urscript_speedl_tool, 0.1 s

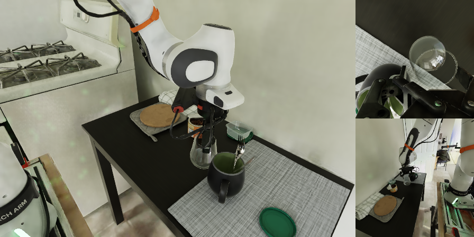R 95 422 505, 1 100 -1, 20 1 98, 87. Camera 520, 0 54 84, 100 -1 0

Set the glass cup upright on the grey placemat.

speedl(in_tool([0.001, -0.004, 0.011, 0.04, 0.03, 0.02]), a=5)
rq_move(11)
